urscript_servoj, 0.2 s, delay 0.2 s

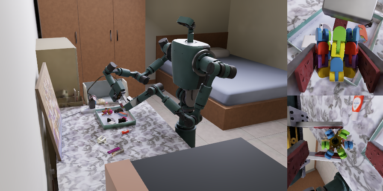R joints 151 -105 69 49 64 -95 -161, 458 -41 163, -24 75 -61, 22 -57 -79, 62. L joints -104 -97 144 -107 -14 69 -3, 445 -12 143, 34 -71 -61, -85 -51 12, 36. Camera 949 1675 872, -32 -88 -34, -94 35 0
servoj([2.6386, -1.8292, 1.2060, 0.8511, 1.1168, -1.6603, -2.8092]) # right
rq_move(72) # right
servoj([-1.8117, -1.6956, 2.5190, -1.8688, -0.2357, 1.1981, -0.0527]) # left
rq_move(148) # left

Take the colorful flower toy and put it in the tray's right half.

servoj([2.6199, -1.8304, 1.1372, 0.8425, 1.1516, -1.6018, -2.8098]) # right
rq_move(73) # right
servoj([-1.8103, -1.7010, 2.5213, -1.8717, -0.2250, 1.2033, -0.0608]) # left
rq_move(191) # left
